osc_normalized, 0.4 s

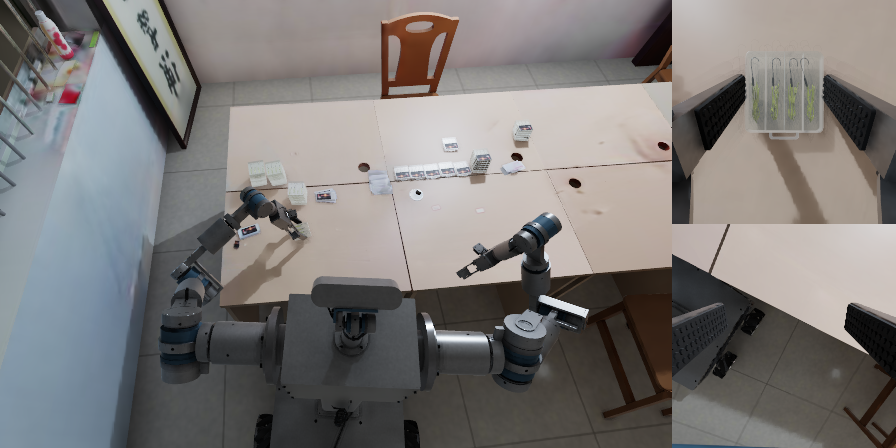R 341 -411 195, 22 4 -97, 57 -82 9, 93. L 548 181 22, 15 -41 -90, -94 -35 0, 65. Camera -183 37 1388, 49 0 -87, 4 -100 2

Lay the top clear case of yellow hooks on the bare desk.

[0.000, 0.000, 0.000, 0.000, 0.000, 0.000, -0.99, -0.004, 0.007, -0.008, 0.001, 0.007, 0.003, -0.30]
